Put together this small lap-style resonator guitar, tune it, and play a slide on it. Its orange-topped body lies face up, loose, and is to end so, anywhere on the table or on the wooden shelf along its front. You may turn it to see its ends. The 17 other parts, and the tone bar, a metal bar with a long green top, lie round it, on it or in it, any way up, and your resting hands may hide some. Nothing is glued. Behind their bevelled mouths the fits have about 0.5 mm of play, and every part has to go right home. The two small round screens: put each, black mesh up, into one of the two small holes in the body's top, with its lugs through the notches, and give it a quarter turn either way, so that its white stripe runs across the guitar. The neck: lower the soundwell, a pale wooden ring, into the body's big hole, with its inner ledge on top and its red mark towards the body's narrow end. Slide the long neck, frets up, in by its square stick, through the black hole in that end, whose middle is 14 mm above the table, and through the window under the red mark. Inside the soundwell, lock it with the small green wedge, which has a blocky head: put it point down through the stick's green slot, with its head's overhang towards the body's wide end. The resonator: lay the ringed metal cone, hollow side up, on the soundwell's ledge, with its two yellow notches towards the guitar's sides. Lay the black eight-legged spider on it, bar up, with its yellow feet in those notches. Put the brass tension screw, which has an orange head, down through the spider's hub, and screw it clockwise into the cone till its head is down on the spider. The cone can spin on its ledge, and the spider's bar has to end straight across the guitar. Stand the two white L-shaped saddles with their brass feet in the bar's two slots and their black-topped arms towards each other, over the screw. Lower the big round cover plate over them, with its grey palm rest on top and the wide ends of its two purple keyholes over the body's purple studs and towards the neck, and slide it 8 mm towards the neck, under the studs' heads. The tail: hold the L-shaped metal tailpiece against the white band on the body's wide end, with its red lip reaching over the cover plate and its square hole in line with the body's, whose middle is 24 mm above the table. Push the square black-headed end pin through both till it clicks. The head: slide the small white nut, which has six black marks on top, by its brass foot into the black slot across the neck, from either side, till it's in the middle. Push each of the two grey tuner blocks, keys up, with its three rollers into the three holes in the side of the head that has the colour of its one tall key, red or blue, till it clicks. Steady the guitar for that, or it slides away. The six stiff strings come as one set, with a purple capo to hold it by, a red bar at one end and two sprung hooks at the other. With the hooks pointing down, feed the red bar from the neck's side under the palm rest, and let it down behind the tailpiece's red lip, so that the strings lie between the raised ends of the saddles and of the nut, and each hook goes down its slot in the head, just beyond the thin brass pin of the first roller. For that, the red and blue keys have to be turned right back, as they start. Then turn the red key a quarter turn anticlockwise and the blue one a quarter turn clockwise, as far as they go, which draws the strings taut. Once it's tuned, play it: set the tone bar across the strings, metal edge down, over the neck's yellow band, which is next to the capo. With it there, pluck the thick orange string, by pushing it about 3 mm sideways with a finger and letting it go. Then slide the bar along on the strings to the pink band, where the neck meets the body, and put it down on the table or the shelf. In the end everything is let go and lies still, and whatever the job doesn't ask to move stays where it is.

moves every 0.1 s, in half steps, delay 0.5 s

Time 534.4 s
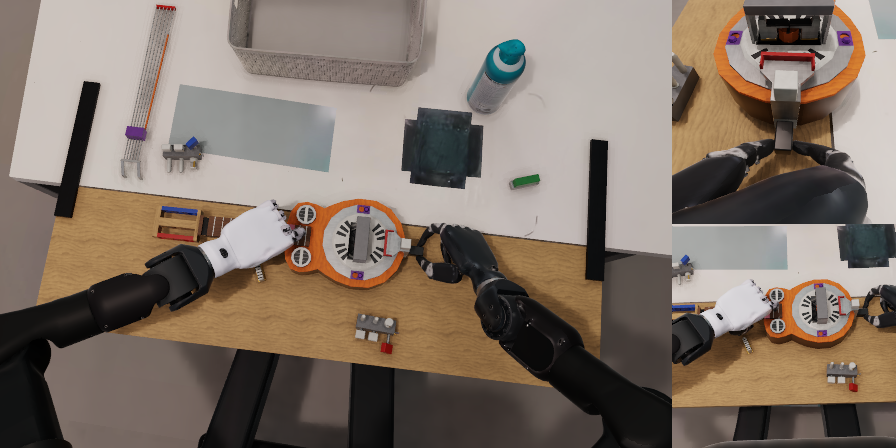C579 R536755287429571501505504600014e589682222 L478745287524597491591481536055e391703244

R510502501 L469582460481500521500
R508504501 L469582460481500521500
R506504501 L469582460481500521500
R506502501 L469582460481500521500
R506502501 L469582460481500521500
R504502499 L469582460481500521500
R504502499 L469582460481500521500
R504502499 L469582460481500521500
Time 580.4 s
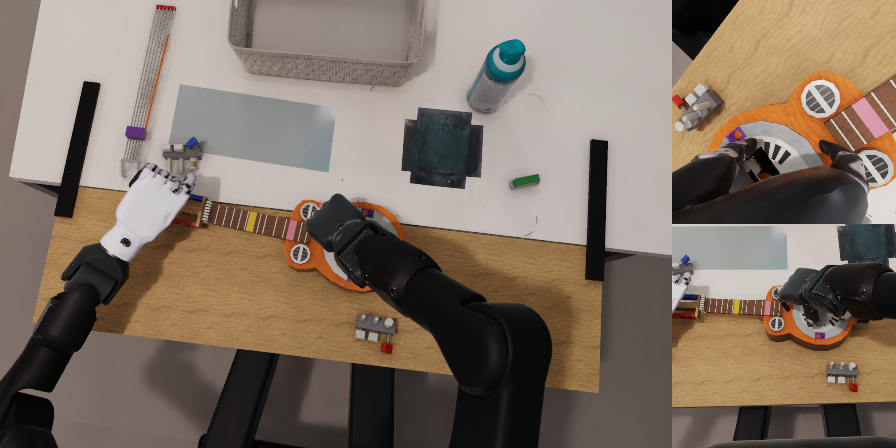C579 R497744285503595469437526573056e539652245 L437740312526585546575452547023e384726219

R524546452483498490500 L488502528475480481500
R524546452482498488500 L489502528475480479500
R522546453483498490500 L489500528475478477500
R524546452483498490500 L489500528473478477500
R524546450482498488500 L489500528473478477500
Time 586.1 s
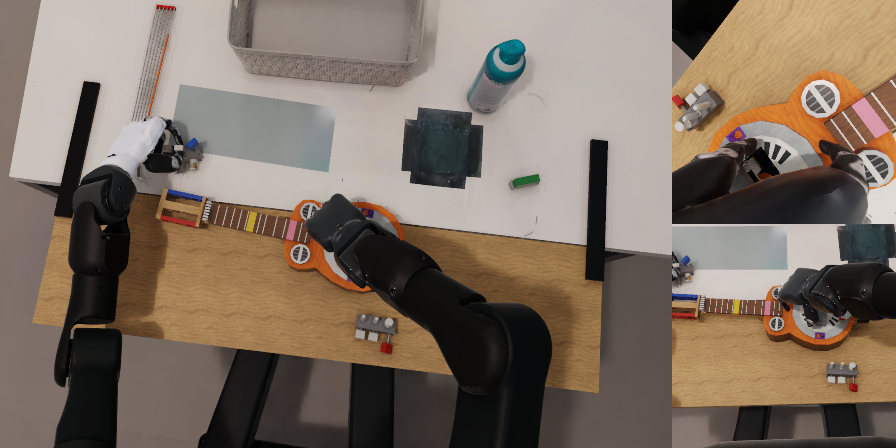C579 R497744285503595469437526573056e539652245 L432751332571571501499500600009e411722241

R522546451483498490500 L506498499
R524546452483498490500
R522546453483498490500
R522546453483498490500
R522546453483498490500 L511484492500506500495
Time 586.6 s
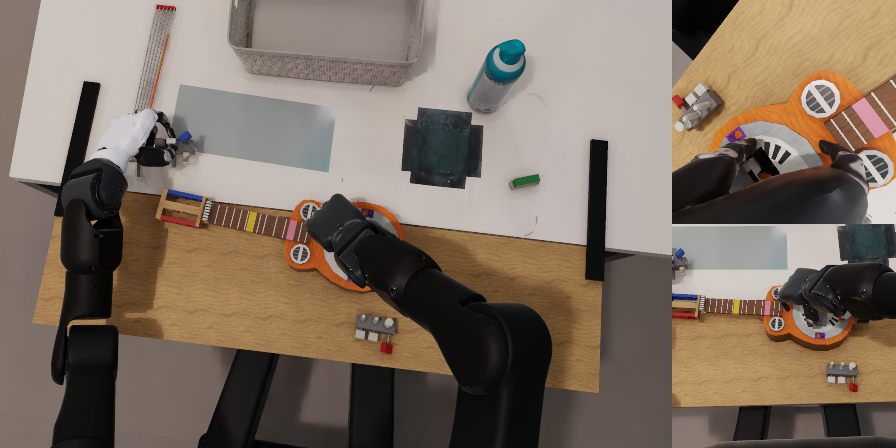C579 R497744285503595469437526573056e539652245 L431744333570571502498499600009e410720242

R522546453483498490500 L520472485500510500495
R524546452483498490500 L525484479500516500495
R522546453483498490500 L525502479500518498495
R522546451483498490500 L521514477498518498495e511512492
R524546452483498490500 L514516480496514501495e513512494
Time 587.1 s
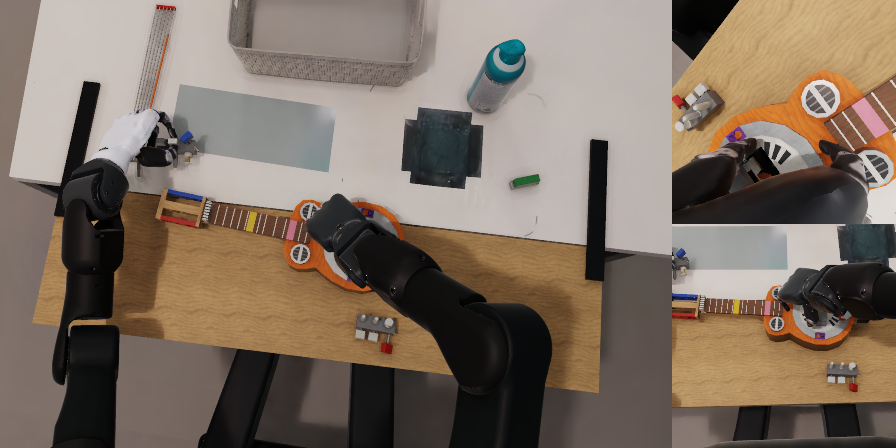C579 R497744285503595469437526573056e539652245 L432744332571571501499499600009e411721242

R522546453483498490500 L511508491498506498495
R522546453483498490500 L507506489
R522546451483498490500 L502504486500502500495
R522546453483498490500 L502504484500504500495
R522546453482498488500 L502506484
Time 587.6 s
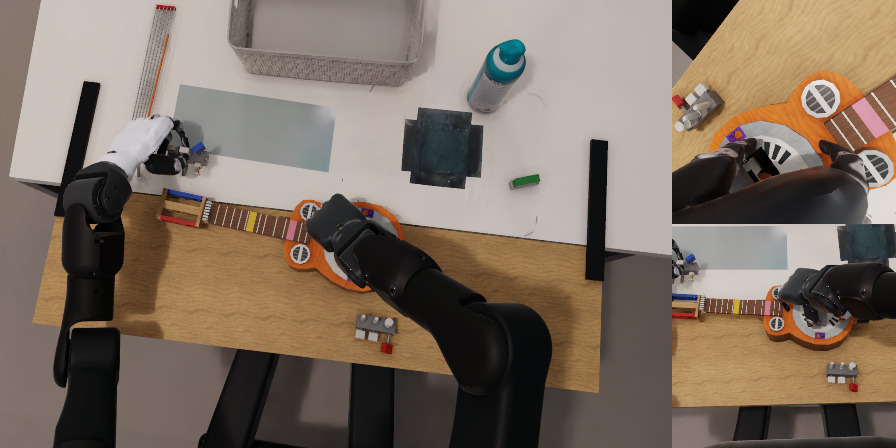C579 R497744285503595469437526573056e539652245 L437742327570571491513500599009e411722241

R522546453483498490500 L500504486500504500495
R524546452483498490500 L500504486
R522546453483498490500 L501504490
R522546453483498490500 L499502496
R522546453483498490500
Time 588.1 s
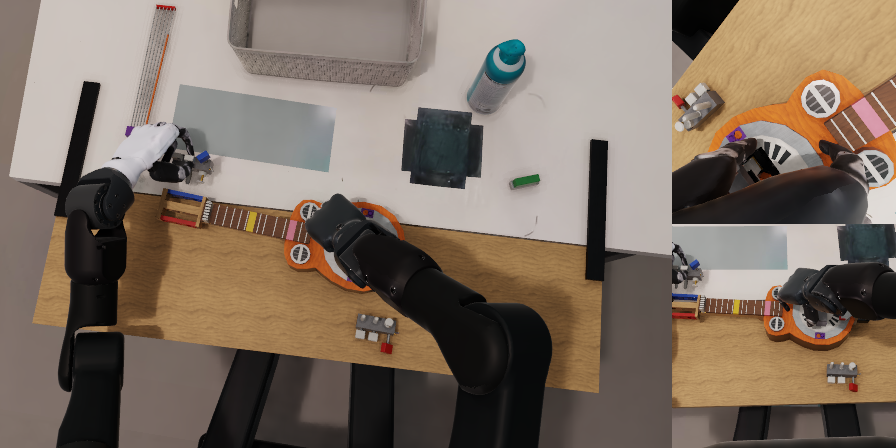C579 R497744285503595469437526573056e539652245 L439743324570571488516500599009e411724240

R522546453483498490500
R522546453483498490500
R524546452483498490500
R522546453483498490500
R522546453483498490500
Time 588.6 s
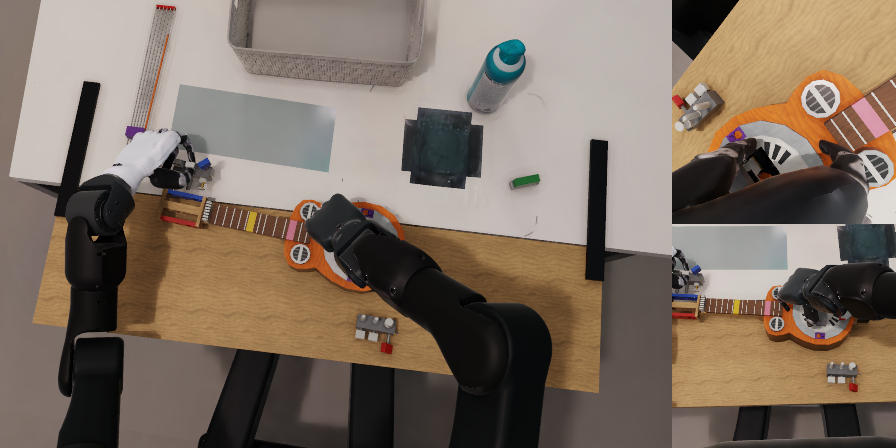C579 R497744285503595469437526573056e539652245 L439744322569571487518500598009e411726238

R522546453483498490500 L499496496
R522546453483498490500 L499494492500500498495
R524546452483498490500 L497494494
R522546453483498490500 L496498499
R522546453483498490500
R522546453483498490500
R522546453483498490500
R522546451483498490500
R522546453483498490500
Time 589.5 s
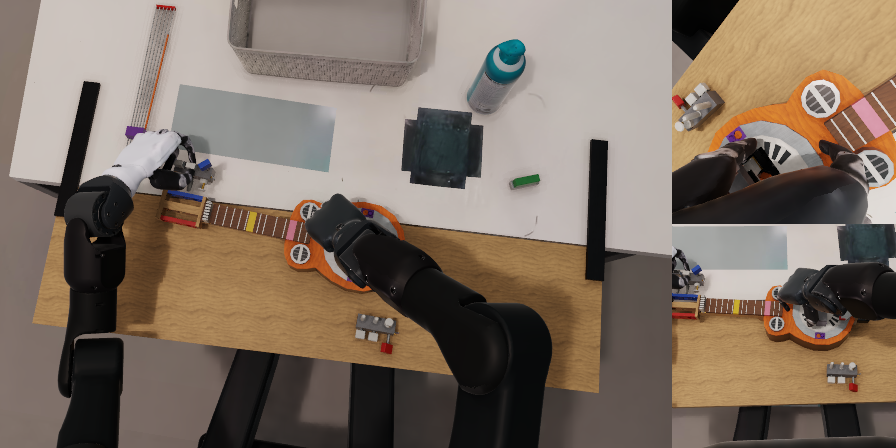C579 R497744285503595469437526573056e539652245 L440743321570570487519500598009e411726238

R522546453483498490500
R522546453483498490500
R522546453483498490500
R522546453483498490500 L500500498
R522546453483498490500 L497500496
R522546453483498490500 L497500492
R522546453483498490500 L497502492498500500495
R522546453483498490500 L499506492
R524546452483498490500 L499506492496500501495
R522546453483498490500 L499504490
R522546453483498490500 L499502490
R524546452483498490500 L499502490
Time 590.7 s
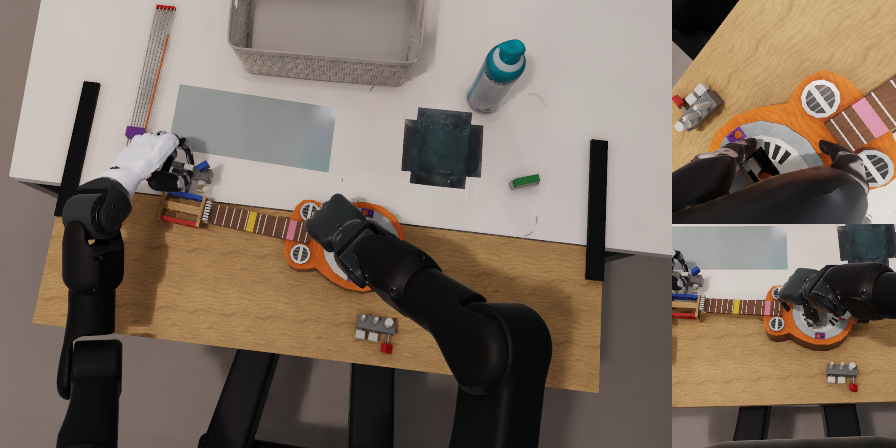C579 R497744285503595469437526573056e539652245 L439743320570570487518500598009e410726237

R522546453483498490500 L497500490500500500495
R522546453483498490500 L497502492e509508495
R522546453483498490500 L497502496e510506497
R522546453483498490500
R522546453483498490500
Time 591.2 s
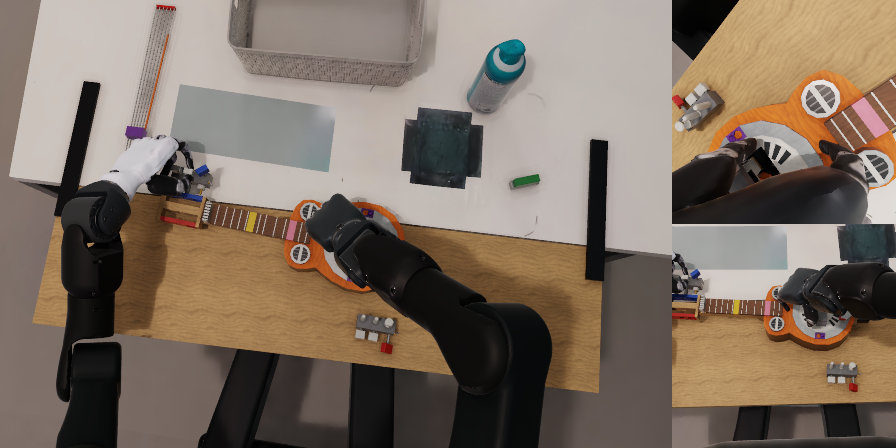C579 R497744285503595469437526573056e539652245 L439744319570570486518501598009e410727236

R522546453483498490500
R522546453483498490500
R522546453483498490500
R524546452483498490500
R522546453483498490500 L497500492504500497495
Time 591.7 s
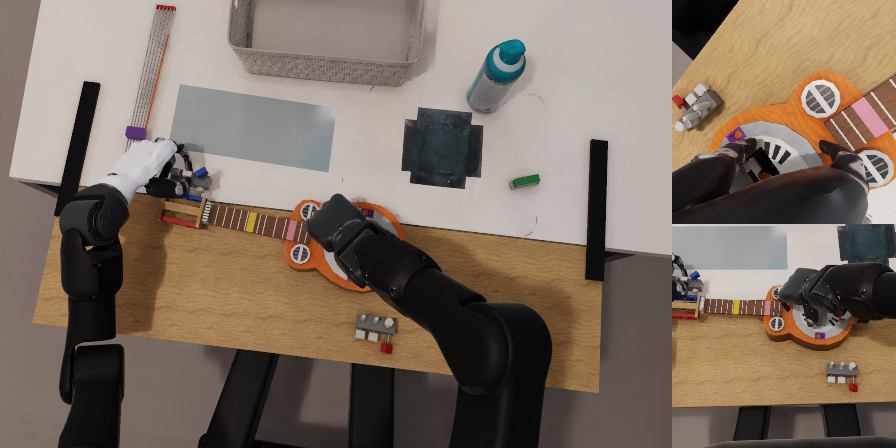C579 R497744285503595469437526573056e539652245 L438743318571569486518501598009e410728235

R522546453483498490500 L496500486505498495495
R522546453483498490500 L496502484504498499495
R522546453483498490500 L496504486
R524546452483498490500 L498502488501500504495
R522546453482498488500 L499502490
R522546453482498488500 L499502490
R524546452483498490500 L497500490500500498495
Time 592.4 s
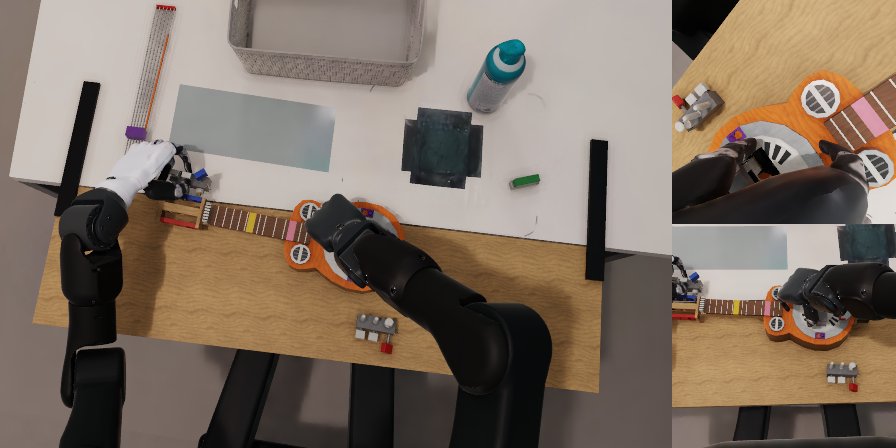C579 R497744285503595469437526573056e539652245 L438743317571569488518499598009e410730234

R524546452485498490500 L496502488
R524546452485498490500 L496506486
R522546453483498490500 L497506490
R522546453483498490500 L497506494
R524546452482498488500 L497506496
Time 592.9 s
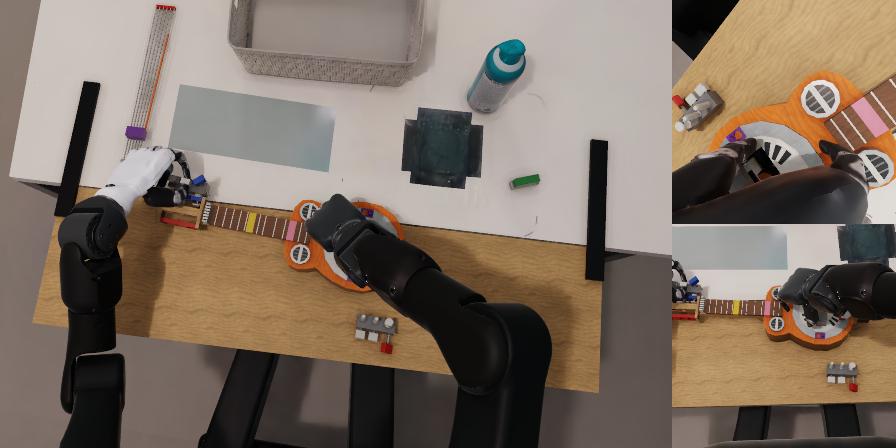C579 R497744285503595469437526573056e539652245 L438743314570570489518498598009e410731231

R524544452482498488500 L497506496
R524546452482498488500 L497504496
R524546452482498488500 L497504496
R524546452482498488500 L499504496
R524546452482498488500 L497506496
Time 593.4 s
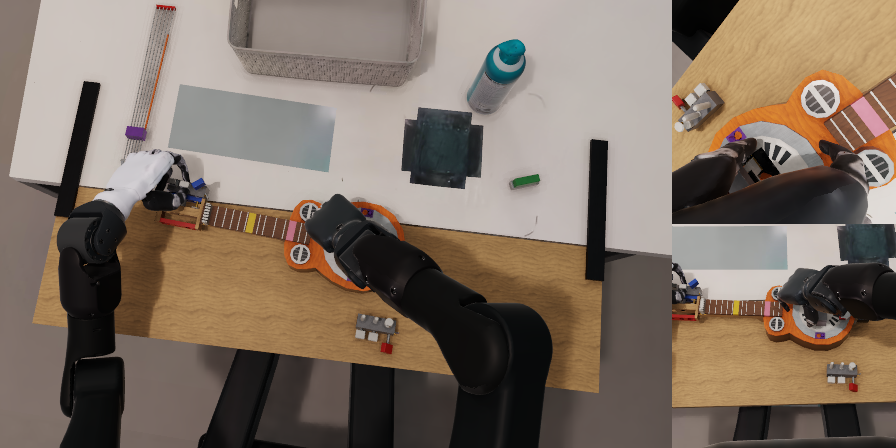C579 R497744285503595469437526573056e539652245 L437743313570570489518497598009e409732230

R524546452482498488500 L496502497498496498495
R524546452482498488500 L494498497497494494495
R524546452482498488500 L497500496498494498495
R524546452482498488500 L501502496498498502495
R524546452482498488500 L503504496499500506495
R524546452482498488500 L503506496501500506495
R524546452482498488500 L499506496500500502495
R524546452482498488500 L497506494497500496495
R524546452482496488500 L495506495497500494495e510504499
R524546452482498488500 L495504495497500494495e508504499
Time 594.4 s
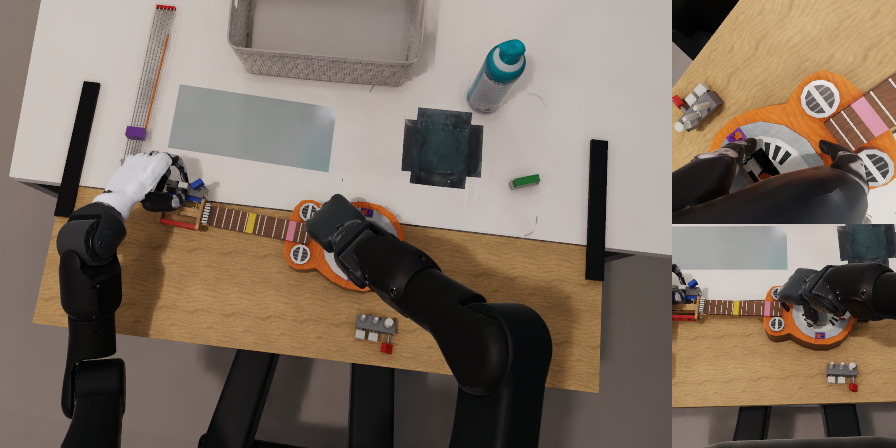C579 R497744285503595469437526573056e539652245 L437743313571569491515498599009e410733230

R524546452483498490500 L499504496498502498495
R524546452483498490500 L501504496497502504495
R524546452483498490500 L501504496
R524546452482498488500 L499504496
R524546452483498490500 L499504496
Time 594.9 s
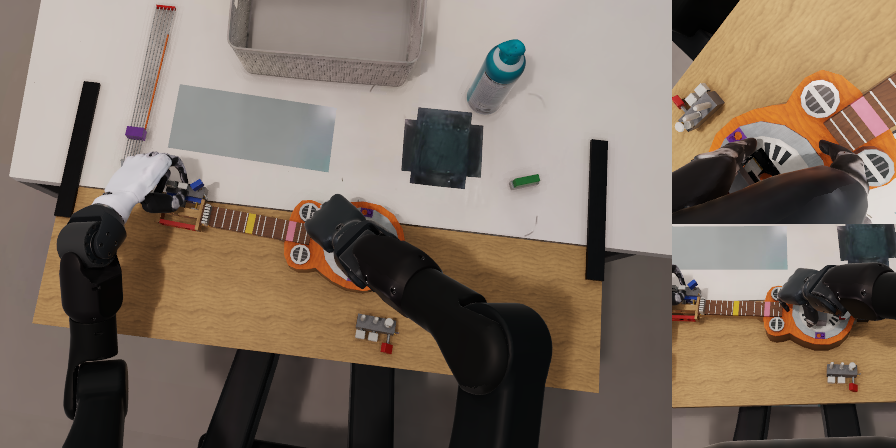C579 R497744284503595469437526573056e539652245 L437743312572569491515497599009e410733229

R524546452482498488500 L499504496
R524546452483498490500 L499504496
R524546452483498490500 L499504496
R524546452483498490500 L499504496
R524546452482498488500 L499504496
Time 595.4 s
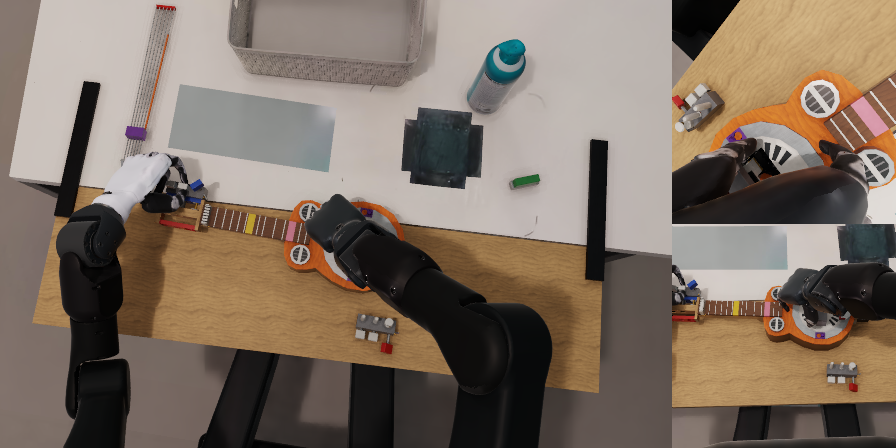C579 R497744284503595469437526573056e539652245 L437743312571569491515498599009e411733229

R524546452483498490500 L500502498500500500495
R524546452483498490500 L500500500
R524546452482498488500 L500498502502500502495
R524546452483498490500 L502496502
R524546452483498490500 L500496502
R524546452483498490500 L500496502
R524546452483498490500 L500496502
R524546452483498490500 L500496502
R524546452483498490500 L500496502
R522546453483498490500 L500496502
R524546452483498490500
R524546452483498490500
R524546452483498490500 L501498504
R524546452483498490500 L503498504502500498495
R524546452483498490500 L503498504
R522546453483498490500
R524546452483498490500
R524546452482498488500
R522546453483498490500
R524546452483498490500
R524546452482498488500
R524546452483498490500
R524546452483498490500
R524546452483498490500 L501500504
R524546452482498488500 L503500508
R524546452483498490500 L503498506
R524546452483498490500 L501498504
R522546453483498490500
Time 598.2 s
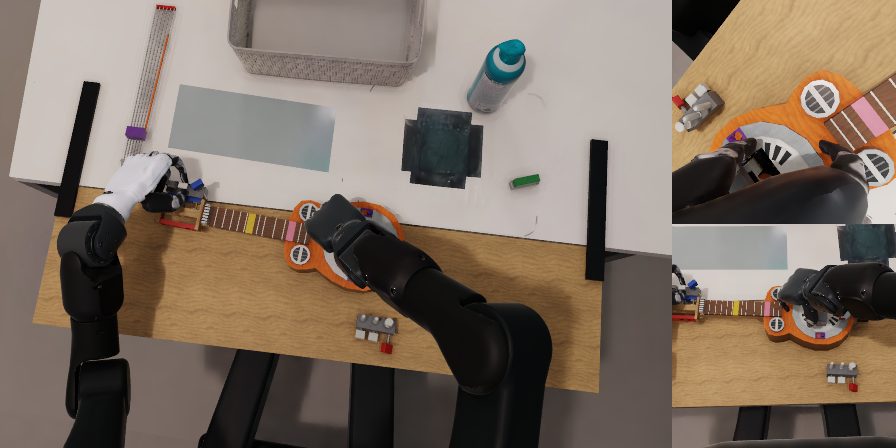C579 R497744284503595469437526573056e539652245 L437743312571570491515498599009e411733230

R524546452482498488500
R524546452482498488500
R524546452483498490500
R524546452483498490500
R524546452482498488500
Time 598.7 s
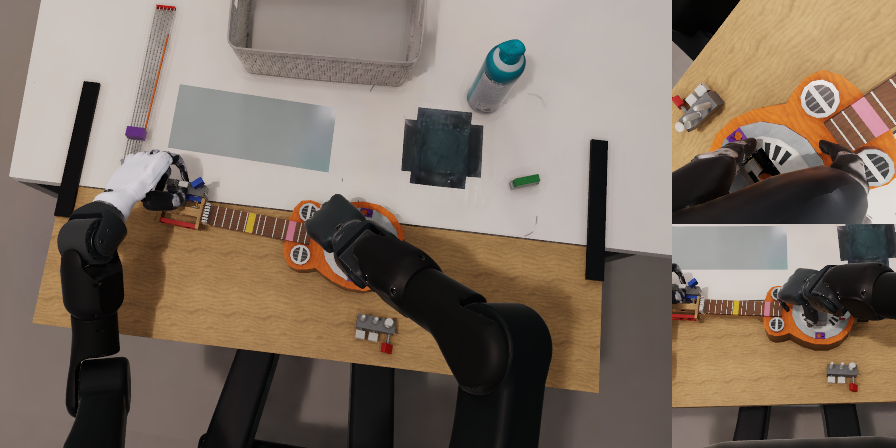C579 R497744284503595469437526573056e539652245 L437743313571570491515498599009e411733230

R524546452483498490500 L502500502
R524546452483498490500 L503500504
R524546452483498490500
R522546453483498490500
R522546453483498490500
R524546452482498488500
R524546452482498488500
R524546452482498488500
R524546452483498490500
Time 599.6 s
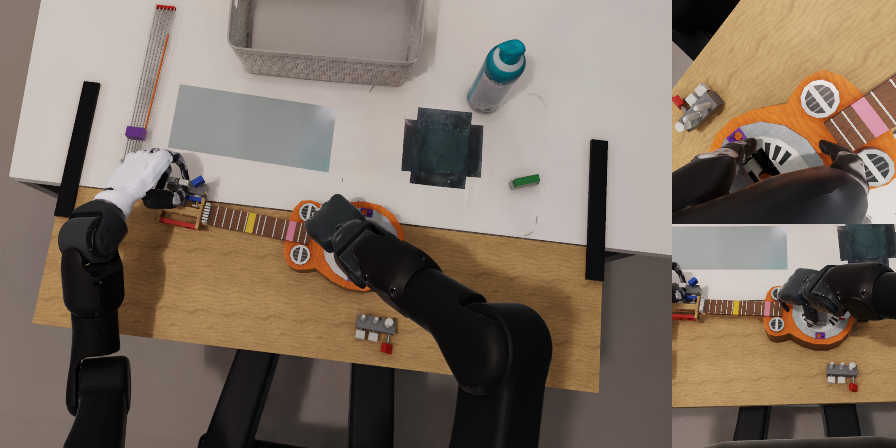C579 R497744284503595469437526573056e539652245 L437743314571570491515498599009e411733231

R524546452482498488500
R526550450482498488500 L500502498498502502495
R527556446480498488500 L497504494
R527556446480498488500 L497504492
R529560444478498487500 L497504490498502500495
R532564439478498487500 L496506488
R532566439478498487500 L497506490
R530566440478498487500 L499506490
R530564440478498487500 L499508490496502501495
R530564440478498487500 L499506492
R532564439478498487500 L499506492
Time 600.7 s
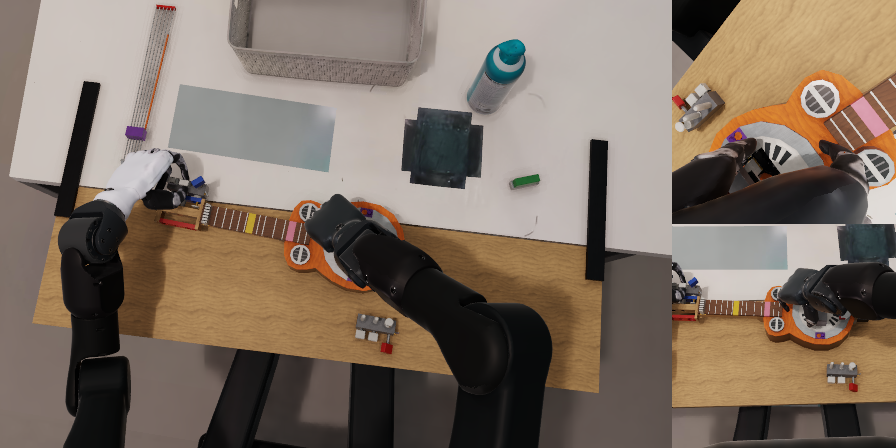C579 R497744284503595469437526573056e539652245 L437743313571570491516497599009e411733230

R532566439478498487500 L497506494
R530564440478498487500 L497506494
R532564439478498487500 L497506494
R532564439478498487500 L497506496
R530564440478498487500 L497504496
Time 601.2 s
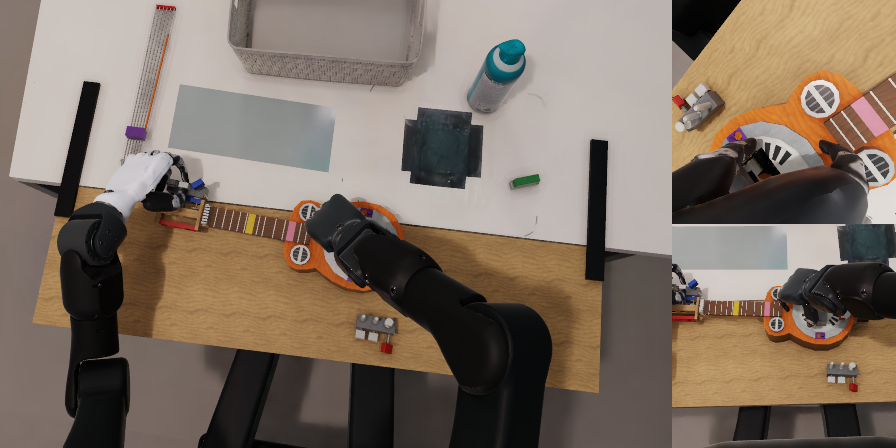C579 R497744284503595469437526573056e539652245 L437743313571570490516498599009e411733230

R532564439478498487500 L500502498
R532564439478498487500
R532564439478498487500
R530564440478498487500 L496502497497496496495
R532564439478498487500 L493500495499492494495
R532564439478498487500 L495502493498494498495
R532564439478498487500 L499506494499496504495
R532564439478498487500 L503506496
R532564439478498487500 L503508494501500506495
R532564439478498487500 L499508494498500502495
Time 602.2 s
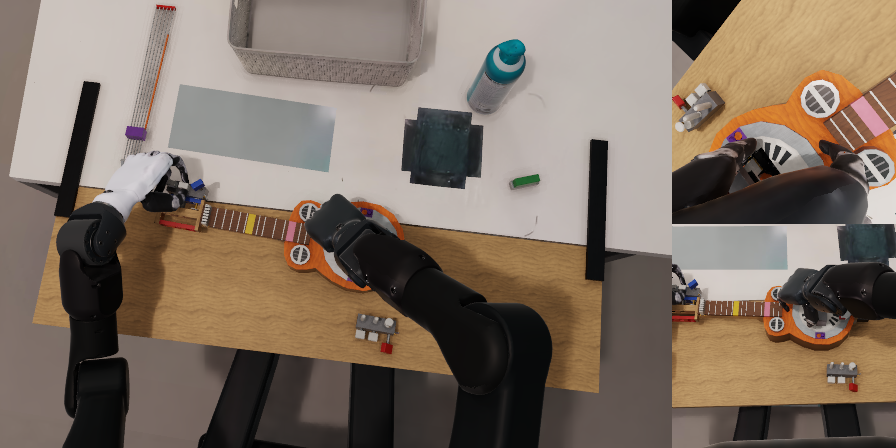C579 R497744284503595469437526573056e539652245 L437743312571569490516498599009e411733230

R532564439478498487500 L497508494498500498495
R532564439478498485500 L497508494
R532564439478498485500 L499508494
R532564439478498487500 L499506494e510504497
R532564439478498487500 L499508494e510504499
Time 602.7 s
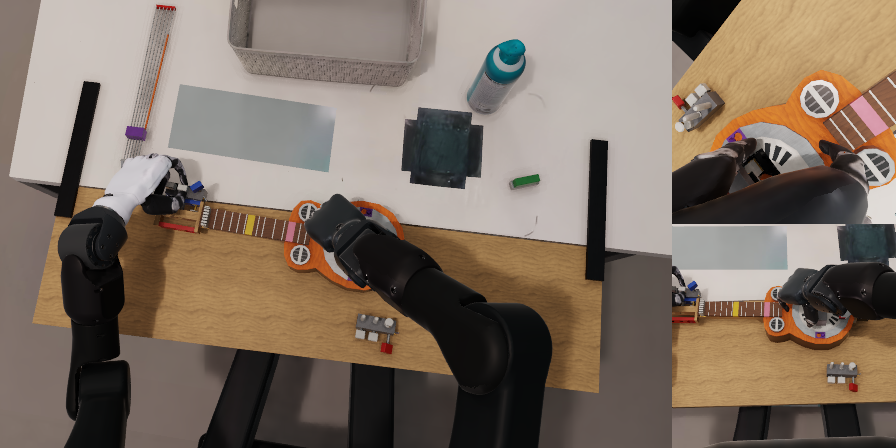C579 R497744284503595469437526573056e539652245 L437743311570571491514498599009e411734229

R532564439478498485500 L499508494
R532564439478498485500 L499508496
R532564439478498487500 L501508496
R532564437478498487500 L501506496
R532564439478498487500 L501506496
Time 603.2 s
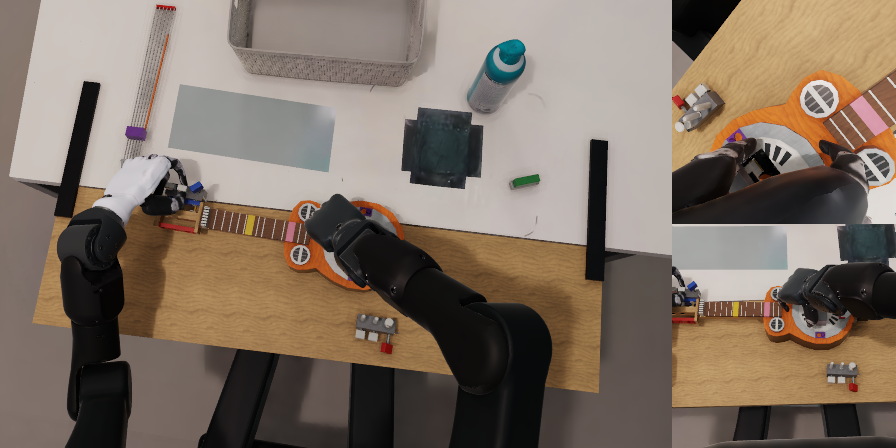C579 R497744284503595469437526573056e539652245 L437743311571570492514498599009e411734229

R532564437478498487500 L501506496
R532564439478498485500 L497502496498496500495
R532564439478498487500 L496498497500494500495
R532564439478498487500 L494500497499494496495
R532564439478498485500 L494502497499498494495
R532564439478498485500 L496504497498498498495
R532564437478498487500 L497504496498498502495
R532564437478498487500 L497506494499498506495
R532564439478498487500 L497506494499500508495
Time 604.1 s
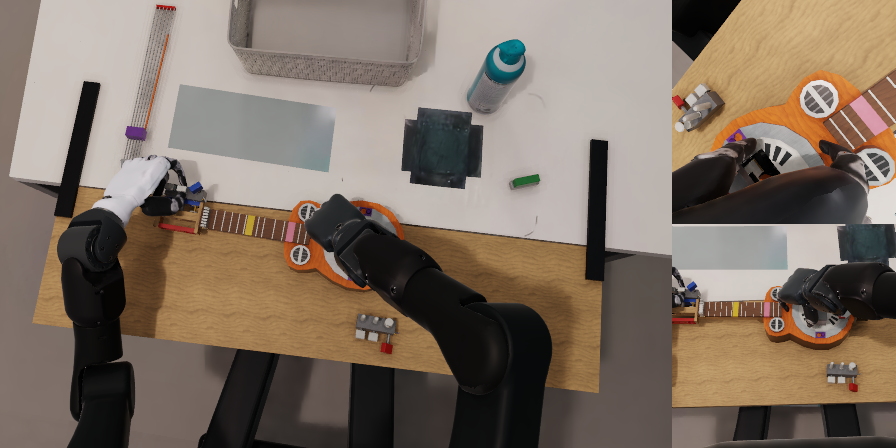C579 R497744284503595469437526573056e539652245 L436743311571570493512498599009e412735228

R532564439478498485500 L497506494498500502495
R532564439478498487500 L495506495e510504497
R532564437478498487500 L495506495e510504497
R532564437478498485500 L497506496
R532564439478498485500 L497506496
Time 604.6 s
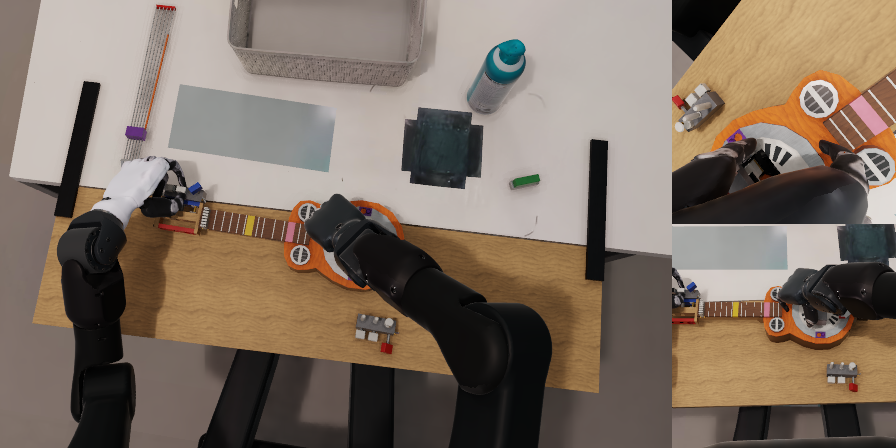C579 R497744284503595469437526573056e539652245 L436743311571570493512498599009e413735228

R532564439478498487500 L497506496
R532564439478498487500 L497506496
R532564439478498485500 L497506496
R532564439478498485500 L497506496
R532564439478498487500 L497506496
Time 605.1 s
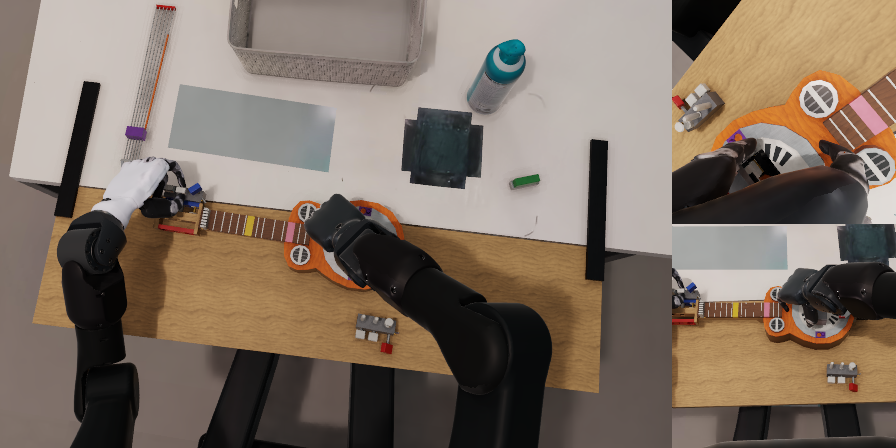C579 R497744284503595469437526573056e539652245 L436743310571570493511498599009e414735228

R532564439478498487500 L497504496498498498495
R532564439478498485500 L499500496500496498495
R532564439478498485500 L500498500
R532564439478498487500 L500498502502498500495
R532564439478498487500
R532564439478498485500
R532564439478498485500
R532566437478498487500
R532564439478498487500
R532564439478498485500
R532564439478498485500
R532564439478498487500
R532564437478498487500 L500498500500500500519
R532564439478498485500 L500498500500500500519
R532564439478498487500 L500498500500500500511
R532564437478498487500
R532564439478498485500
R532564439478498485500
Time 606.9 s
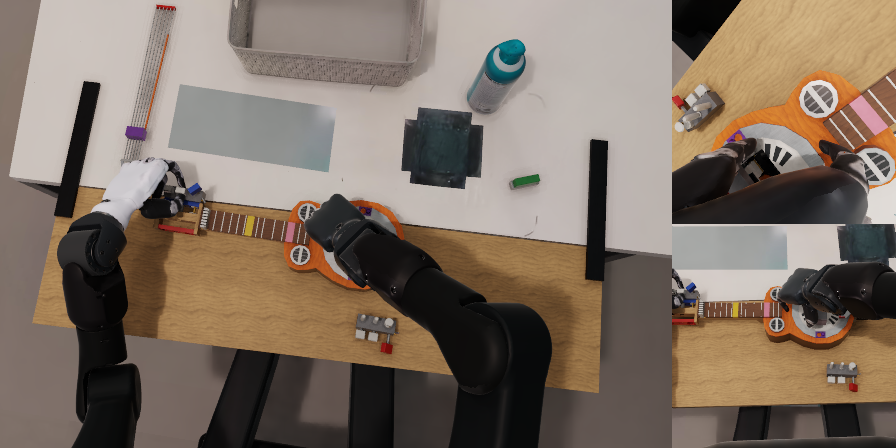C579 R497744284503595469437526573056e539652245 L436743310572569494510497599009e414736227

R532564439478498487500 L496494501
R532564437478498487500 L494486501
R532564439478498485500 L486468502
R532564439478498485500 L480450503
R532564437478498487500 L484460504
R532564439478498487500 L493480505
R532564439478498485500 L500494502
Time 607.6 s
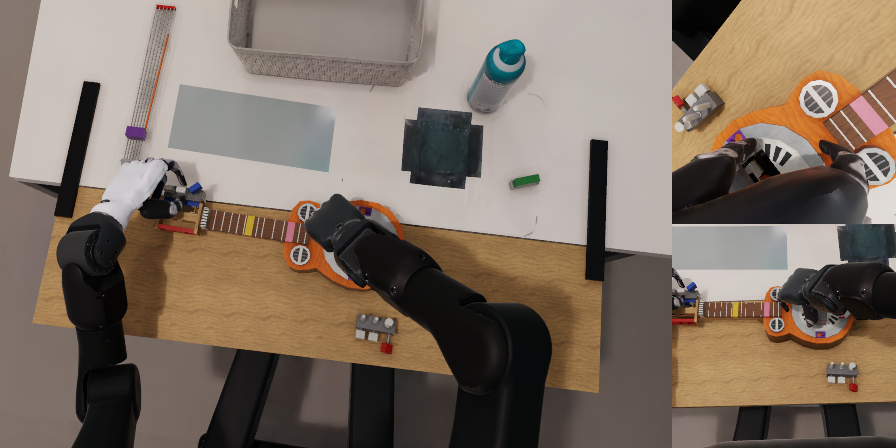C579 R497744284503595469437526573056e539652245 L436743310572569494510498599018e414735228

R532564439478498485500
R532564439478498487500
R532564437478498487500 L504500497
R532564439478498485500
R532564439478498485500
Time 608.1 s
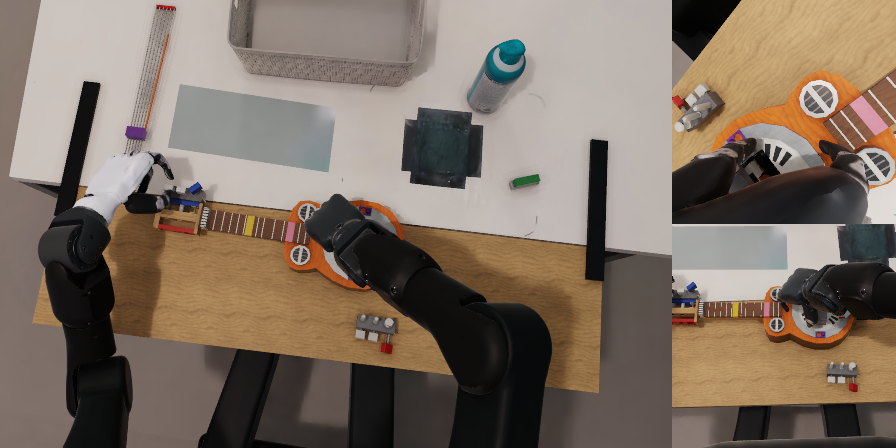C579 R497744284503595469437526573056e539652245 L432736311571570496509497600018e411733230

R526548450482498488500
R521532461487498490500
R518524467489498491500
R514516472491498493500
R514508472491498493500
R514502472491498493500
R513490476491500493500
R510478485493500495500
R507480493
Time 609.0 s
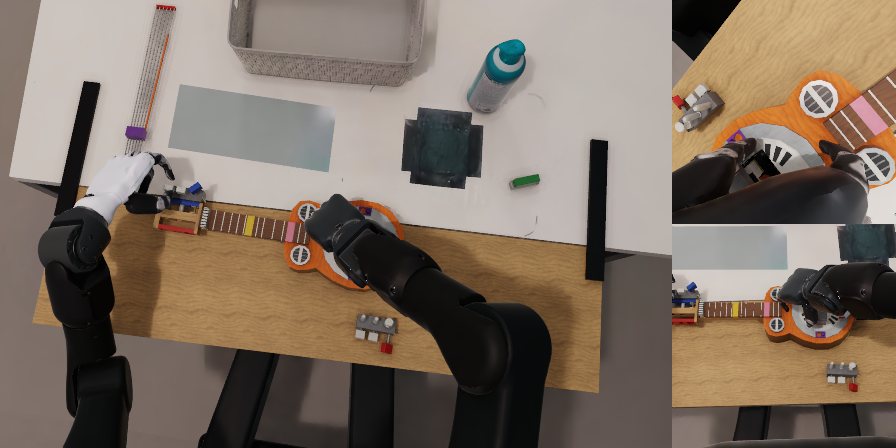C579 R497744284503595469437526573056e539651245 L432736311571570495510497599018e411733230

R504488499
R504494501
hold
hold
hold
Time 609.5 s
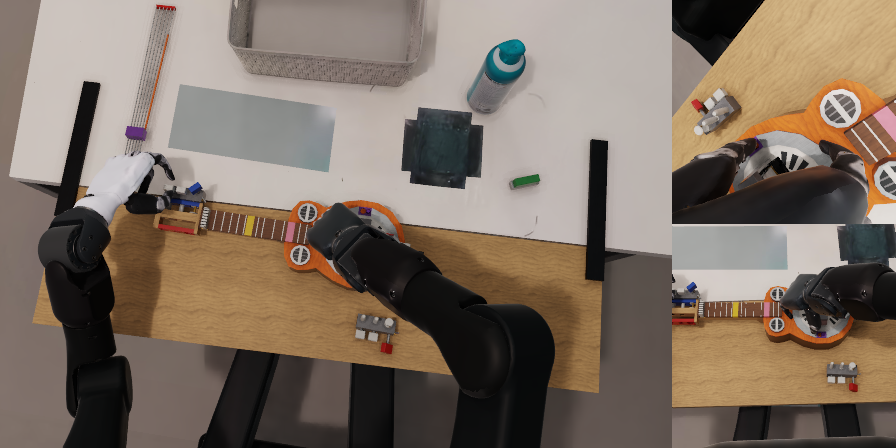C579 R498742280507593464437532571057e539649245 L433736311571570495510497599018e411733230

hold
hold
hold
hold
R502476500499500508465
R506452499496500515465
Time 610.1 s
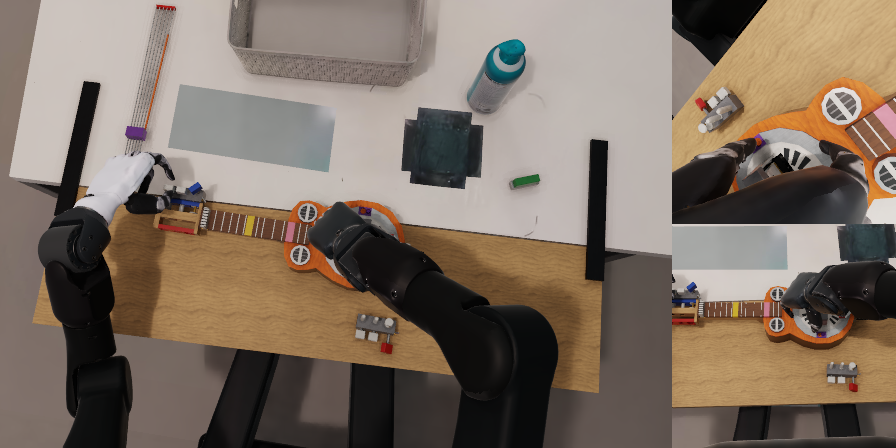C579 R499741280508593464437532571057e539648244 L433736311571570495510497599018e411733230

R521460491495502525486
R532478482494506533500
R541498470493510537500
R544506468491514538500
R540504467491518538500
R540504469493520537500e602544462
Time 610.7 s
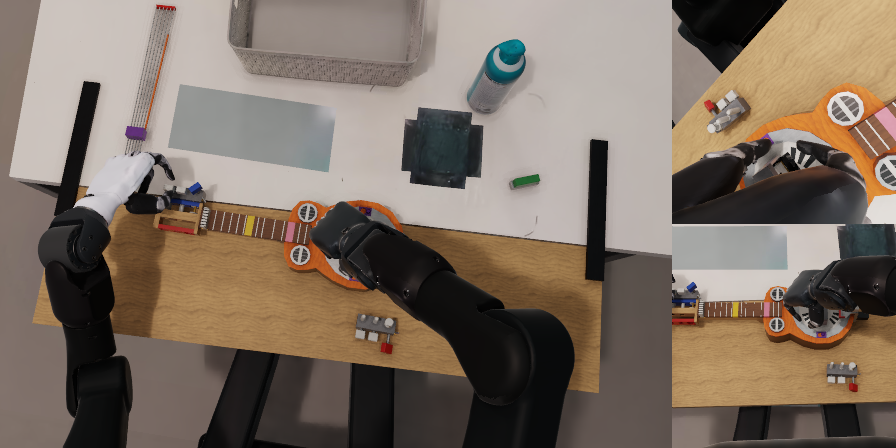C579 R499736279502592462434530569022e544646243 L433736311571570495510497599018e411733230

R538504469495524535500e599546457
R538506469492528533500
R540510467492530529500
R538510469494530529500
R534510469493532527500
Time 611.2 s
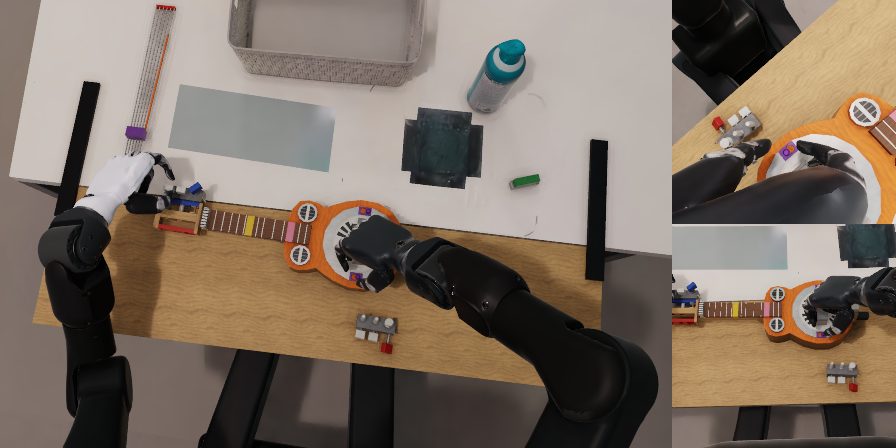C579 R507734273471586458434514574022e564649237 L433736311572570495510497599019e411733230

R534512469491534525500
R532516470491534521500e556544448
R533520472490534519500e552548449
R529526472493536521500
R527534474492538519500
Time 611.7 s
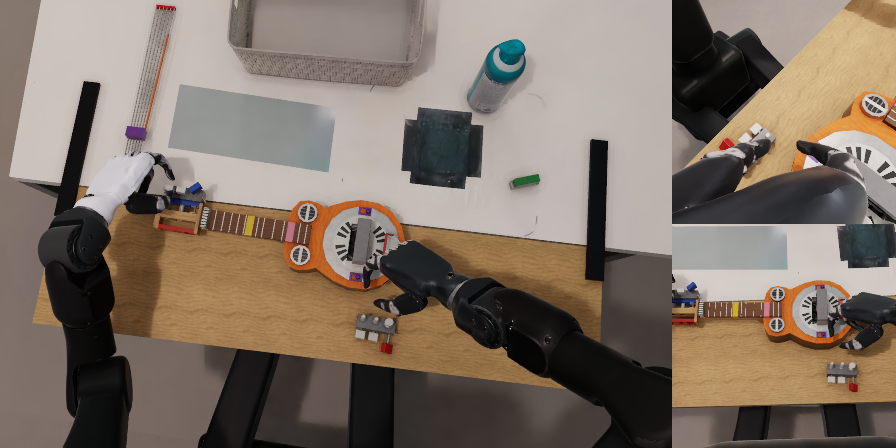C579 R514735266442573464449501586022e583658228 L433736311572570495510497599019e411733230

R521538477490538513500
R516540480487538512500
R508536483489534509500
R506534483491530507500
R502528488493524505500
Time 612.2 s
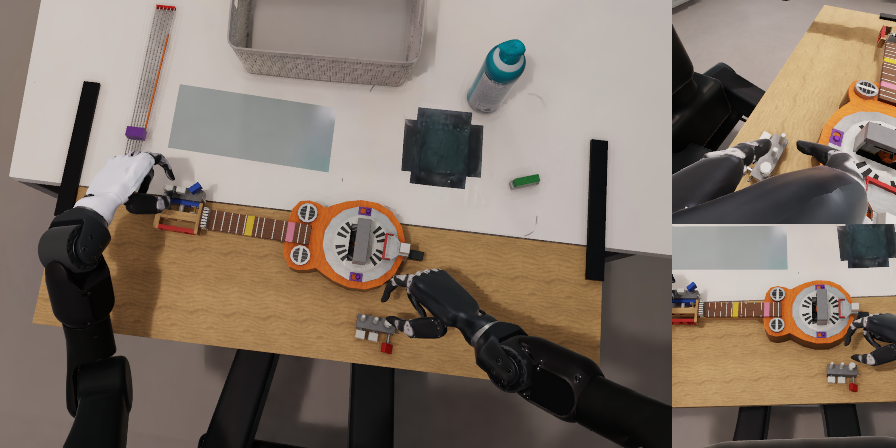C579 R520737260421558481475499597022e594667217 L433736311572570495510497599019e411733230

R494522489492516503500
R489518493492510501500
R487516496494510501500
R488516500494510501500
R487516496494510501500
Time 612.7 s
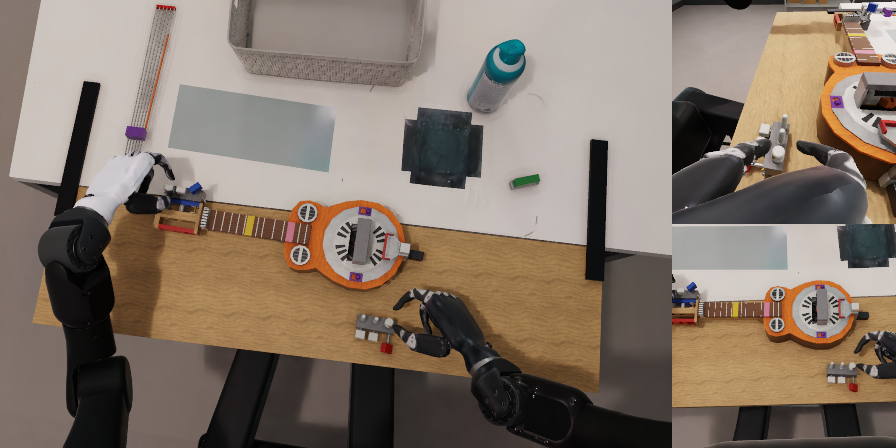C579 R524744258414550502505505600022e597676213 L433736311572570495510497599019e411733230

R492508497
R496504497
hold
hold
hold
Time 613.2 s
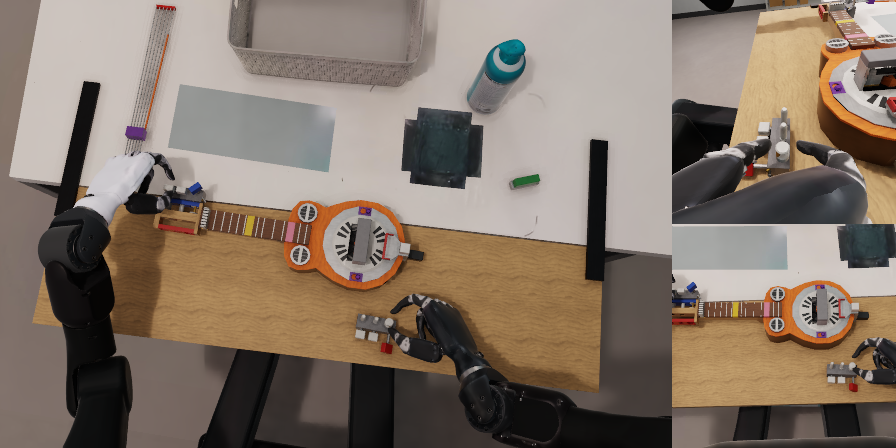C579 R523748257414550508516511598022e596680214 L433736311572570495510497599019e411733230

R492508503
R484514504500500498500
R480514503
R484512502
R488510502
R488510502
R488508502
